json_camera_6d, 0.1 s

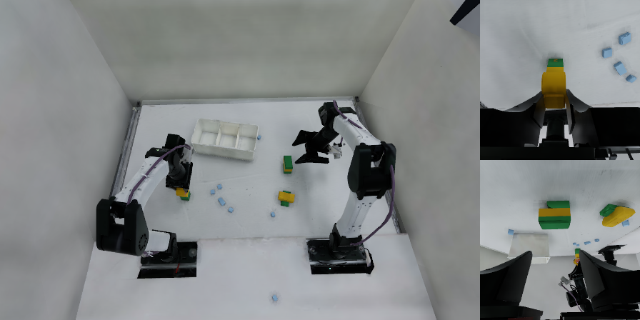R 235 -29 995, -34 50 80, 0 85 -53, 81. L -224 106 948, 3 32 95, 99 9 -6, 31. Camera 961, -1 -51 -86
{"right": {"position": [0.235, -0.029, 0.995], "rotation": [0.939, 0.178, 0.294, 0.004, 0.850, -0.527], "gripper": 0.081}, "left": {"position": [-0.224, 0.106, 0.948], "rotation": [0.106, -0.942, 0.320, 0.994, 0.091, -0.061], "gripper": 0.031}}

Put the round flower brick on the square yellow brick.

{"right": {"position": [0.234, -0.029, 0.995], "rotation": [0.939, 0.177, 0.295, 0.005, 0.851, -0.525], "gripper": 0.081}, "left": {"position": [-0.225, 0.109, 0.951], "rotation": [0.102, -0.940, 0.325, 0.995, 0.088, -0.057], "gripper": 0.000}}
